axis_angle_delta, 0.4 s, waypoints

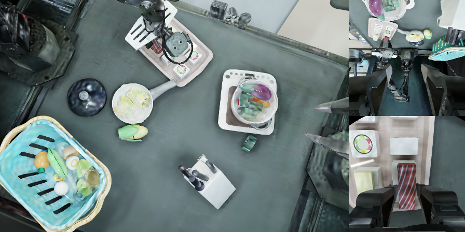R -144 -159 44, 1 -2 -100, 92 -39 2, 26. L -5 242 287, 0 -82 -57, 100 0 -1, 46. Camera 153 38 757, -16 -8 -98, -37 93 -1

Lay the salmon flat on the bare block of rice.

right position: -0.2 0.4 0.3; rotation: 0.88 0.46 -0.10 1.1; gripper: 3.5
left position: 0.0 -0.5 -1.3; rotation: 0.95 -0.29 -0.06 2.8; gripper: 4.6
